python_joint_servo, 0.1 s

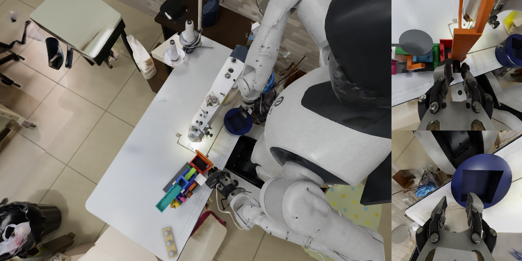R joints 22 -64 -50 -127 -48 -37 30, 166 -110 101, -25 6 -97, 51 86 -8, 47. L joints -27 90 74 -132 79 -32 -7, 177 245 117, 76 -32 -57, -28 -95 15, 18. Camera 237 308 1017, 12 -21 -97, -87 -50 0
right.servo_j([0.379, -1.120, -0.868, -2.211, -0.831, -0.646, 0.517])
right.gripper.move(0.047)
left.servo_j([-0.468, 1.574, 1.300, -2.312, 1.385, -0.552, -0.130])
left.gripper.move(0.018)

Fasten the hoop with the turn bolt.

right.gripper.move(0.048)
left.servo_j([-0.439, 1.609, 1.347, -2.338, 1.529, -0.482, -0.078])
left.gripper.move(0.000)
